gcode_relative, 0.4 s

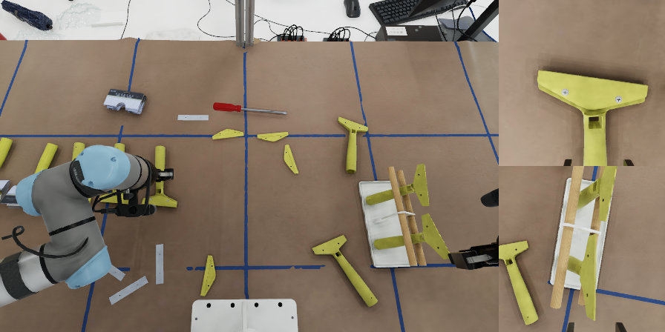R 211 -429 225, 0 0 -100, 16 -99 0, 41. L 444 252 44, 26 2 -96, -3 100 1, 48. Camera 188 6 779, 36 -2 -93, -2 -100 2

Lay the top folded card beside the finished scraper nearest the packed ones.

T1 G91 G1 X0.0 Y0.0 Z0.0 A0.0 B0.0 C0.0 S40.3
T2 G91 G1 X95.5 Y27.8 Z9.0 A3.7 B6.5 C-26.7 S72.3
